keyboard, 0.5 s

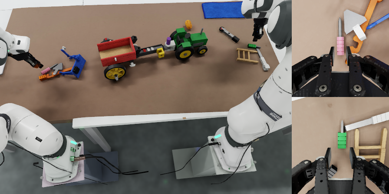R 607 839 789, 18 98 -4, -20 0 -98, 39. L -543 836 599, 17 97 18, 71 0 -71, 26. Camera 914, 0 90 44, 100 0 0

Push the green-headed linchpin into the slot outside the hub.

R> d3 f26 s1 k1 l4
